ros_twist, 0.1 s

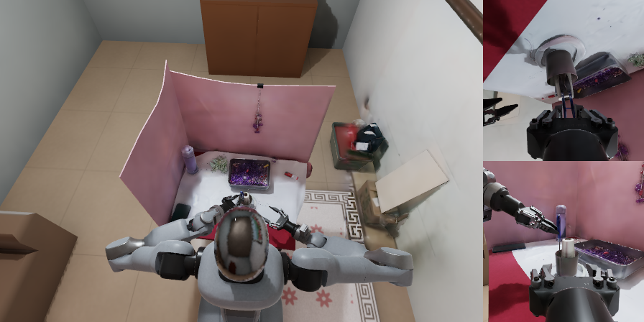R 346 -112 102, 58 80 -18, 81 -58 0, 67. L 405 26 141, 70 -53 -48, 67 73 16, 23. Camera -182 -7 1381, 55 3 -83, 6 -100 0

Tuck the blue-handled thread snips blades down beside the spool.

right_twist: {linear: {x: 0.000, y: 0.000, z: 0.000}, angular: {x: 0.00, y: 0.00, z: 0.00}}
right_gripper: {position: 0.068}
left_twist: {linear: {x: -0.009, y: -0.010, z: -0.098}, angular: {x: -0.02, y: 0.02, z: -0.01}}
left_gripper: {position: 0.000}
